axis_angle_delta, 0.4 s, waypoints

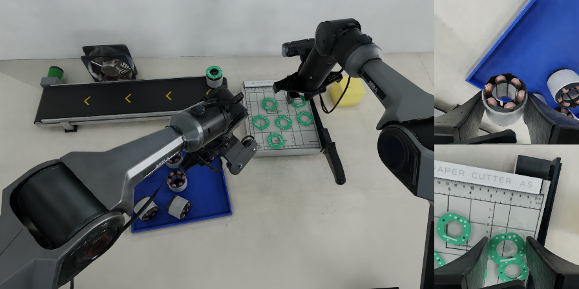R 510 -218 31, 13 2 -99, 16 -99 0, 41. L 363 30 24, 16 19 -97, -74 67 1, 43. Camera 89 9 589, 46 -2 -89, -4 -100 0

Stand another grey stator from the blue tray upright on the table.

right position: 0.8 0.5 1.7; rotation: 0.29 -0.96 0.00 3.0; gripper: 3.5
left position: 0.0 -0.1 2.3; rotation: -0.88 0.47 -0.11 7.7; gripper: 3.7
